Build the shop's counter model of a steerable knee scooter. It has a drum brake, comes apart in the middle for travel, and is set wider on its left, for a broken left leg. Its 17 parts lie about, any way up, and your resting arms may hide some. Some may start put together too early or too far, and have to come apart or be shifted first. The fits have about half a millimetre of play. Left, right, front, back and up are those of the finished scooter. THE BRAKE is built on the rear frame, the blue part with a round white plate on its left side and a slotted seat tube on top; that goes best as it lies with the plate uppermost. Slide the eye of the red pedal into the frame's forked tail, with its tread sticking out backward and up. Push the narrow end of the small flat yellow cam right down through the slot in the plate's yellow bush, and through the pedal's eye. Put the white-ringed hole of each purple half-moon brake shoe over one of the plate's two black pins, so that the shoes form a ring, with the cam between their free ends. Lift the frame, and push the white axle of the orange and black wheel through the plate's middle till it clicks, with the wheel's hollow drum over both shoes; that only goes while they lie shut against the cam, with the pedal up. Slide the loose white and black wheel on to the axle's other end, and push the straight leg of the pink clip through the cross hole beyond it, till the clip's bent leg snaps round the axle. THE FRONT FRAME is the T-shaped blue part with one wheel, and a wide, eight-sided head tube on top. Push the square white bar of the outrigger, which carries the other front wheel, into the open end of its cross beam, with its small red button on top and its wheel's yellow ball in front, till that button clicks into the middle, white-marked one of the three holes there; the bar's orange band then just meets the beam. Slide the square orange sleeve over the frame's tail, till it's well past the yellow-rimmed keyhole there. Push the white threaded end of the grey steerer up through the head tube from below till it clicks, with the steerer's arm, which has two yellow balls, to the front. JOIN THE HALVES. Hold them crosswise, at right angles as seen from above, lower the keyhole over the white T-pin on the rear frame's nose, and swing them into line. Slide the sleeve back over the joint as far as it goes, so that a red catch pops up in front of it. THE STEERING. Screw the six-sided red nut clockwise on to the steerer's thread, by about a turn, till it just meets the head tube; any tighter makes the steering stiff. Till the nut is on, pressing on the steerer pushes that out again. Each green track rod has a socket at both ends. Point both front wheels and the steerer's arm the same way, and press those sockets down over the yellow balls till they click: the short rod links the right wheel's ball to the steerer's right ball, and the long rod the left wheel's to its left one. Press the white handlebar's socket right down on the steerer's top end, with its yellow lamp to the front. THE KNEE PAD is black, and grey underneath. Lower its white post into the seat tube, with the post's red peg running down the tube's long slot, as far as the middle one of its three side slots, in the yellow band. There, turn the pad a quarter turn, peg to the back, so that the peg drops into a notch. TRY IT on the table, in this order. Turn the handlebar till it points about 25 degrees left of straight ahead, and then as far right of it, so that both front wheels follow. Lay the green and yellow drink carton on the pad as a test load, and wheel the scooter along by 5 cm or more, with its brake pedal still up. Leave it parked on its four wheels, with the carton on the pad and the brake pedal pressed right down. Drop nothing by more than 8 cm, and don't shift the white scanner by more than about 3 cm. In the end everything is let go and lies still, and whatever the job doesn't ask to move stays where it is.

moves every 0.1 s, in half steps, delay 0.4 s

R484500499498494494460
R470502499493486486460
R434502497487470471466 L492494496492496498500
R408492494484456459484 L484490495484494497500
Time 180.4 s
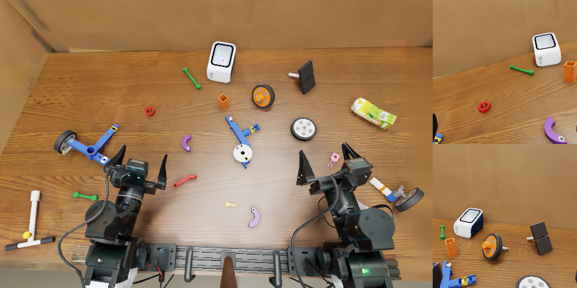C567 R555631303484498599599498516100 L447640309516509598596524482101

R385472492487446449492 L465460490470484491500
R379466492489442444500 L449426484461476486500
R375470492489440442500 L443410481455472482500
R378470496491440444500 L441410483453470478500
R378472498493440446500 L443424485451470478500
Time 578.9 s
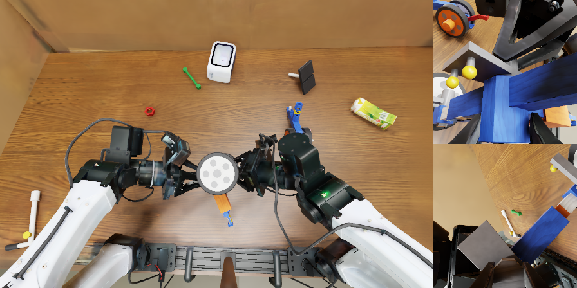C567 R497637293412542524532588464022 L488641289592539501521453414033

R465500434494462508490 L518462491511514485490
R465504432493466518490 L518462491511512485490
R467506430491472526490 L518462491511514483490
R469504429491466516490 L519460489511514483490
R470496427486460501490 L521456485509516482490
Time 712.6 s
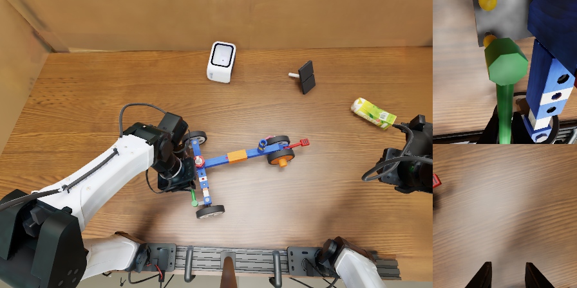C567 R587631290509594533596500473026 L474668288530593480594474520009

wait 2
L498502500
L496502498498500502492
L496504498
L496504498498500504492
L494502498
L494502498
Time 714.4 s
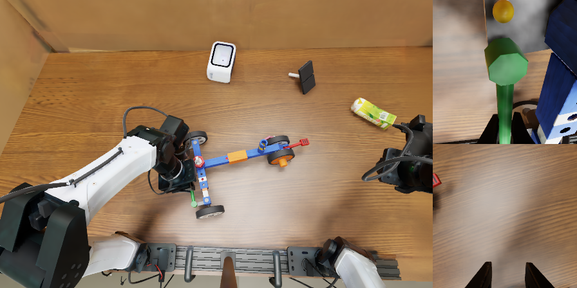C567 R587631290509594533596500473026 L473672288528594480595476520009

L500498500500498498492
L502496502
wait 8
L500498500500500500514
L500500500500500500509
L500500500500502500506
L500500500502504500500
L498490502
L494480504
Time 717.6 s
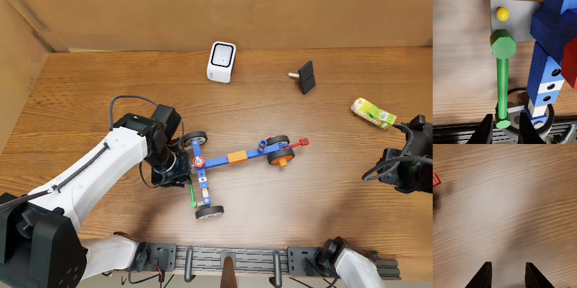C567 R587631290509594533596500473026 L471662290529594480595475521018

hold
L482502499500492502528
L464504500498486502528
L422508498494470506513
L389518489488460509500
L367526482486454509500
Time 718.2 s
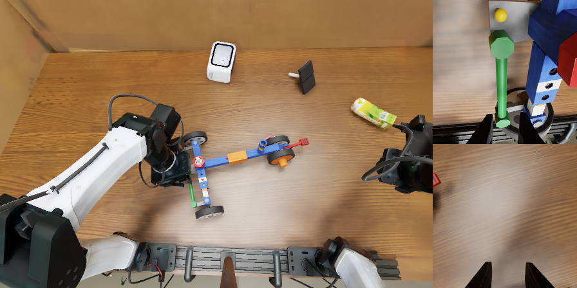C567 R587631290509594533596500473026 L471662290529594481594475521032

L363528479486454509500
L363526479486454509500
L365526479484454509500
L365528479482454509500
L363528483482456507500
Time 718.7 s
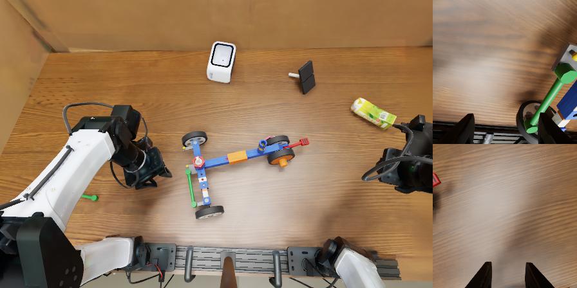C567 R587631290509594533596500473026 L449662292531594488583479551045

L361524489484454507500
L361522491484454507500
L363524491484452507500
L363524491484452505500
L377532490484454505500
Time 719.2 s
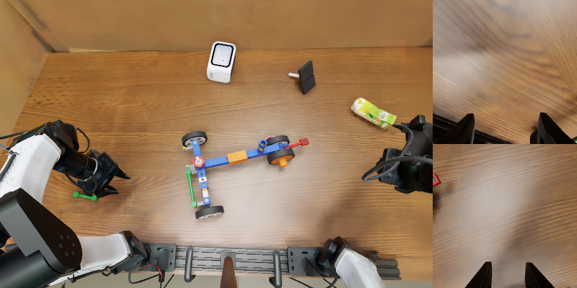C567 R587631290509594533596500473026 L419665291530595494558487581045

L393540489484454503500
L435544489486466501500
L466546492490476498500
L490536494492488498500
L498526496494492498500
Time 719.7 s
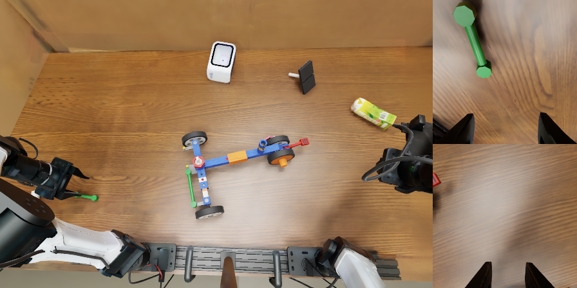C567 R587631290509594533596500473026 L391668290527596497529495596045

L502522494494494496500
L504522494494494496500
L504520494494494496500
L504520494494496496500
L506518492494496494500
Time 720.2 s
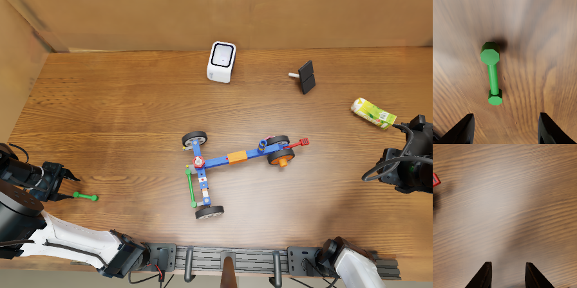C567 R587631290509594533596500473026 L387671290526597497521497598045

L506514494496498496500
L504508496
L504504496
L506504496
L506504496
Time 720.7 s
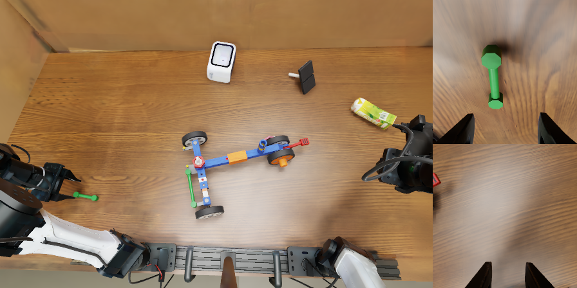C567 R587631290509594533596500473026 L386673290527596496519499598045

L504502498
hold
hold
hold
L500508496500500502490
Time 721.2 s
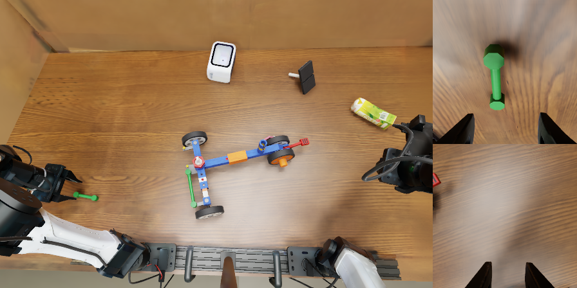C567 R587631290509594533596500473026 L387674289528596495519499598045

L500516492500498502490
L503526488500498502495
L503530486
L505528486500498502500
L504516490
L504512494
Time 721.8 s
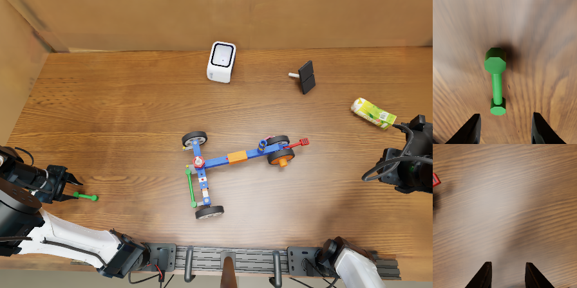C567 R587631290509594533596500473026 L387677288526596496518499598036

L502512498
L504514498
L506516498
L504512498
L504512498
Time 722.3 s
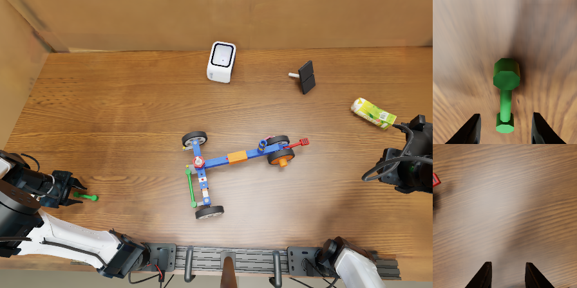C567 R587631290509594533596500473026 L388681287525597497517499599036

L504514500
L504510500
L504506500
hold
hold
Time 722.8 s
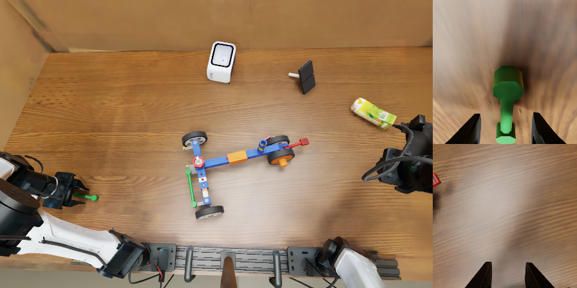C567 R587631290509594533596500473026 L388684286525597497517499599036

L502500500500500500465
L502500500500500500465
L502500502500500500488
L500500502502500500493
L500500502502500500493
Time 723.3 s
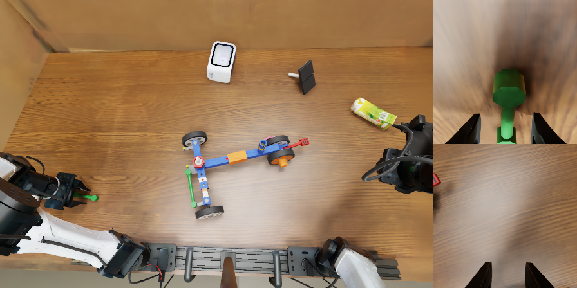C567 R587631290509594533596500473026 L389685286525597497517499599012

L500498502500502500493
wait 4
L502486502
L506472504502504500493
L531454513502514502493
L551438526504526504493
L582434542506540508493
L606446543506548506493
L620456538504552504493
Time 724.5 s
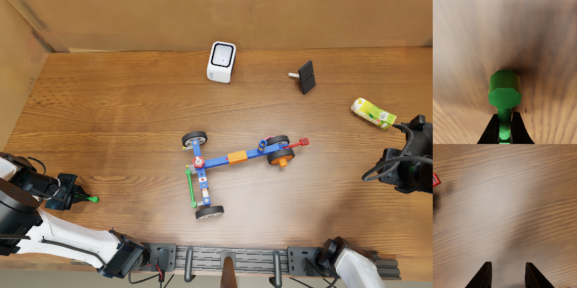C567 R587631290509594533596500473026 L391683285528596494518501598008

L624460536502552502493
L622458538504550502493
L622460538504548502493
L622458538504546502493
L622456544506544502493
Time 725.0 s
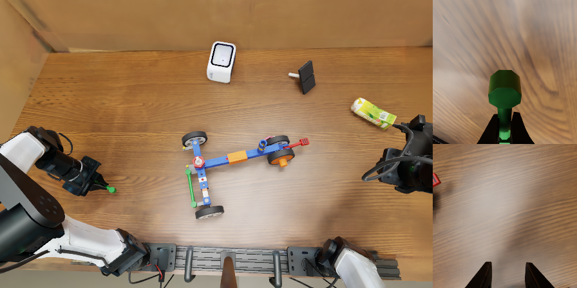C567 R587631290509594533596500473026 L413674294523596486552500586008

L621452554510544502493
L623452558510544500493
L625456554506544498493
L627462550502544496493
L616476544502540496493
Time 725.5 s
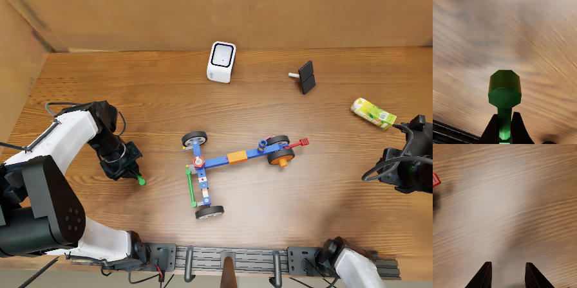C567 R587631290509594533596500473026 L438667300514596477581502558008

L606488541504536496493
L571502527502524496493
L545512516502514496493
L521506511502506496493
L514500509
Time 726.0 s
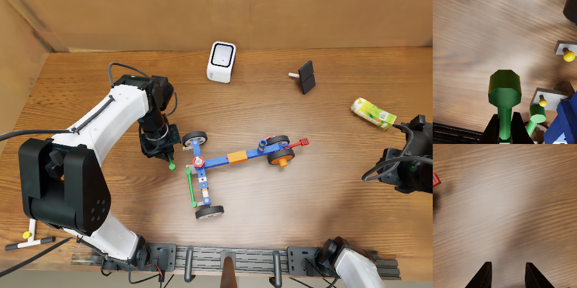C567 R587631290509594533596500473026 L462662310506597475596501528008

L512494507
L512494507
L512494509
L512494507
L512494509
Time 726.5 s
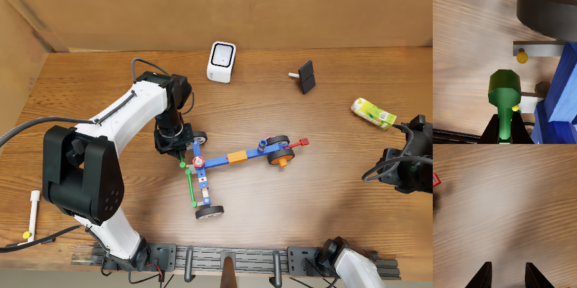C567 R587631290509594533596500473026 L466664310504596473597502523008

L508496506
L506498504
hold
hold
hold
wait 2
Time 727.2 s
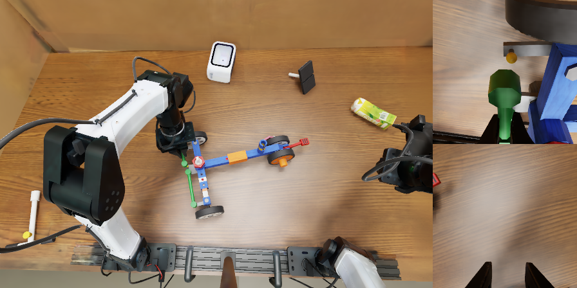C567 R587631290509594533596500473026 L467664311505597475598500522008

L496500504500498502493
L494500506500496504493
L488500509502494506493
L484502509502494508493
L486506507500496508493
L492512504500496506493
L494514502500498504493
L498514498498500504493
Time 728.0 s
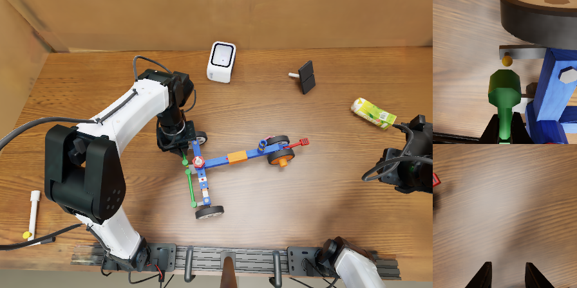C567 R587631290509594533596500473026 L468664312506597475598500522008

L496512492
L498514490496502504493
L500512490
L498512490496502502493
L495512488
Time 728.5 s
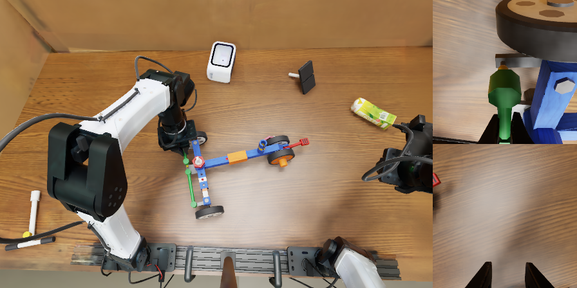C567 R587631290509594533596500473026 L469665313506597475598500522008

L493512488
L491510488
L491508488
L491508488
L491508486
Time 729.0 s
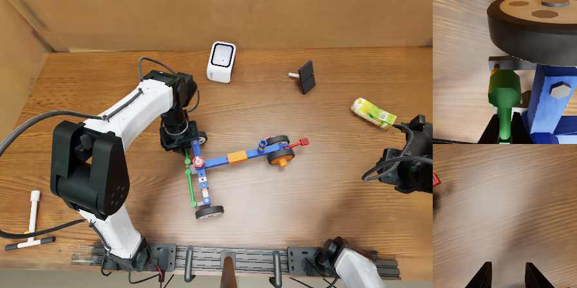C567 R587631290509594533596500473026 L469666314506597475598500521008

L491508488
L494506490
L496502496
L498502496
hold
hold
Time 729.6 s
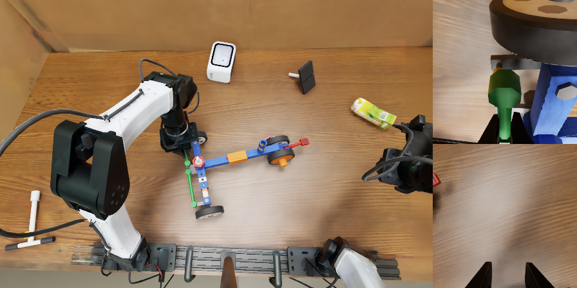C567 R587631290509594533596500473026 L469667312505596474598500521008

hold
hold
L498500500
L496502500
L496504498
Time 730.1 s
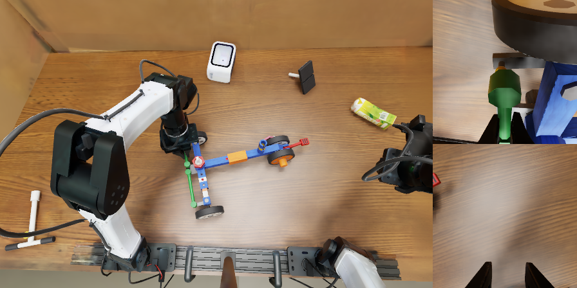C567 R587631290509594533596500473026 L469667312505596473598501521008

L496504498
L494504500
L494502500
L494508500
L496514500
L496510500
L496512500
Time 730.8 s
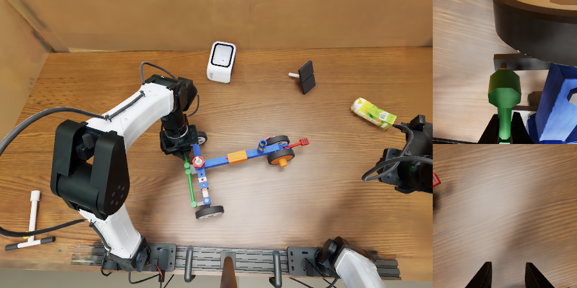C567 R587631290509594533596500473026 L468669311504596473598501521008

L496516498
L496520498
L496516496
L496510496
L496506496
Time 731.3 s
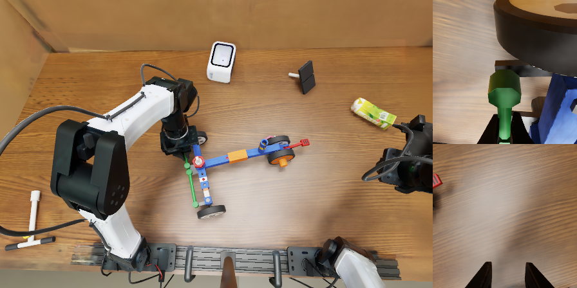C567 R587631290509594533596500473026 L469670312505597475598501521008

L496504498
L498500498498500498493
L498498500
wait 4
L500498500500500500514
L500498500500500500510
L500490502500500500506
L500480504
L499462512
L501446524
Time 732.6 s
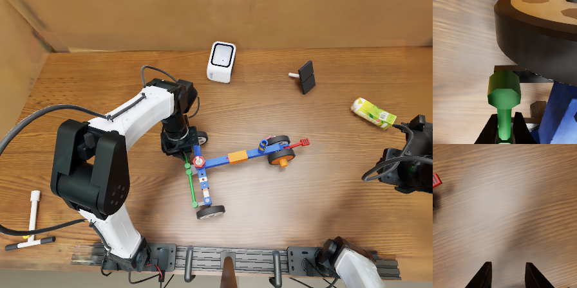C567 R587631290509594533596500473026 L468671312505597475598500520019

L501446530508498500500
L501454528508498500500
L499470520506498500500
L499484516506498498500
L499490512506498498500
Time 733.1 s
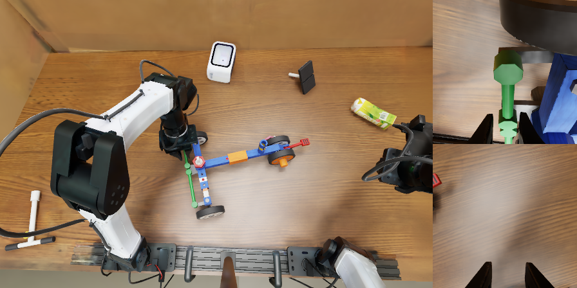C567 R587631290509594533596500473026 L468665312504596472598502519017

L499490512
L501490512
L501490512
L500490510
L500492508
